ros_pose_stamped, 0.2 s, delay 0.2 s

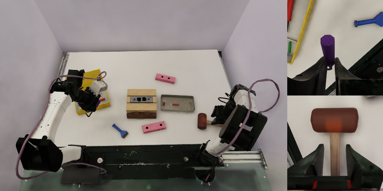R 198 -391 67, -9 2 -100, 97 -21 -9, 45. L 230 247 161, 26 -37 -89, -74 -67 7, 15. Camera -177 -4 944, 52 0 -85, -1 -100 0
right_pose: {position: {x: 0.1979, y: -0.3913, z: 0.0667}, orientation: {x: -0.778, y: -0.627, z: 0.027, w: 0.037}}
right_gripper: {position: 0.0447}
left_pose: {position: {x: 0.2301, y: 0.2474, z: 0.1613}, orientation: {x: 0.891, y: -0.389, z: 0.198, w: 0.123}}
left_gripper: {position: 0.0153}

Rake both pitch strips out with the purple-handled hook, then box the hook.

right_pose: {position: {x: 0.1980, y: -0.3912, z: 0.0667}, orientation: {x: -0.778, y: -0.627, z: 0.027, w: 0.036}}
right_gripper: {position: 0.0455}
left_pose: {position: {x: 0.2683, y: 0.1340, z: 0.2426}, orientation: {x: 0.889, y: -0.163, z: 0.383, w: 0.192}}
left_gripper: {position: 0.0000}
